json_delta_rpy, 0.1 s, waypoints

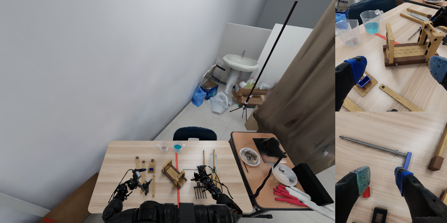R 354 -157 58, 67 21 -71, 30 -96 -1, 30. L 280 217 185, 60 -77 -20, -79 -61 0, 79. Camera -109 75 1221, 70 2 -71, 3 -100 1

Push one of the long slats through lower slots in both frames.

{"right": {"position": {"x": 22.0, "y": -69.4, "z": 0.0}, "rotation": {"roll": -2.3, "pitch": 4.6, "yaw": -21.1}, "grip": 0.33}, "left": {"position": {"x": -0.2, "y": -0.5, "z": -0.2}, "rotation": {"roll": -0.1, "pitch": -0.3, "yaw": 0.6}, "grip": 0.86}}
